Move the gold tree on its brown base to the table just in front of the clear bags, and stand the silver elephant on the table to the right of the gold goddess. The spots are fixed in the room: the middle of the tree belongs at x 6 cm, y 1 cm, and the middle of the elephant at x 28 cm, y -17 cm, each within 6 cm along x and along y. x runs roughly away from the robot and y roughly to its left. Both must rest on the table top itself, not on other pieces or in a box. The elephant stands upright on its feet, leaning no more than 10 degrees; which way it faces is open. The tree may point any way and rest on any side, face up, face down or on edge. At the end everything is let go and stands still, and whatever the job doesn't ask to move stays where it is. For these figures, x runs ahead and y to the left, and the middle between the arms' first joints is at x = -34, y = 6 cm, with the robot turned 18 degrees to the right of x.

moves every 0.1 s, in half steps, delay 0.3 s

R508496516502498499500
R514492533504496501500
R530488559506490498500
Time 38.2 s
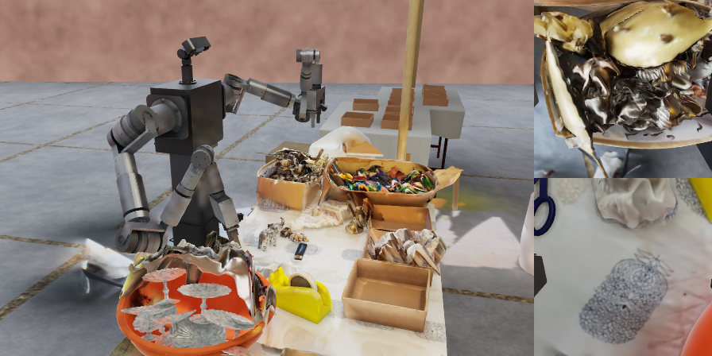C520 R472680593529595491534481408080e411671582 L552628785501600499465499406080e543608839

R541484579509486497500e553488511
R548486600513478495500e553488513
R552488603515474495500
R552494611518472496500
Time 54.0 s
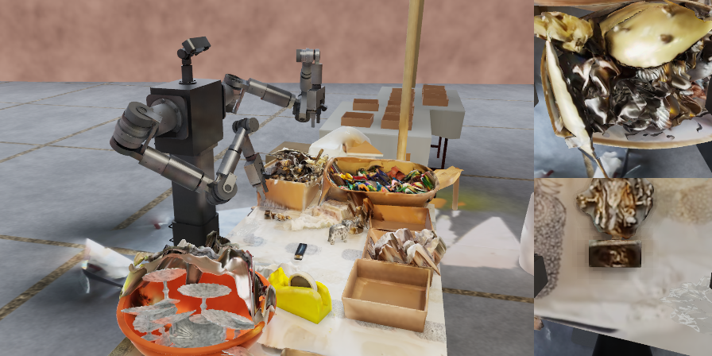C520 R496686714535594496489500401079e451661655 L552628785501600499465499406080e543608839

hold
hold
hold
hold
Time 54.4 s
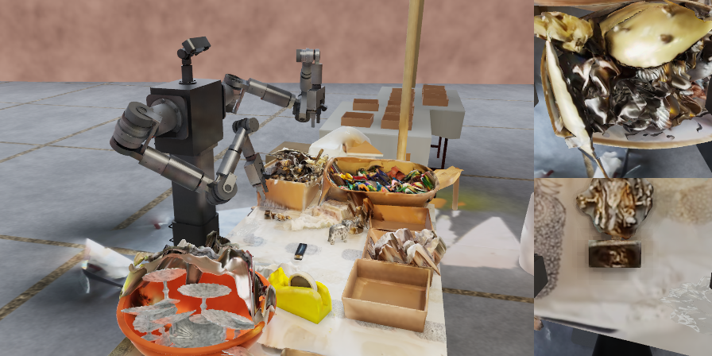C520 R496686714535594496489500401079e451661655 L552628785501600499465499406080e543608839

hold
hold
hold
hold
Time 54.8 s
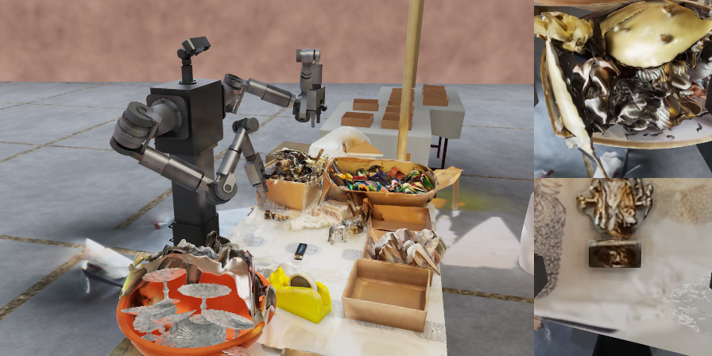C520 R496686714535594496489500401079e451661655 L552628785501600499465499406080e543608839

done
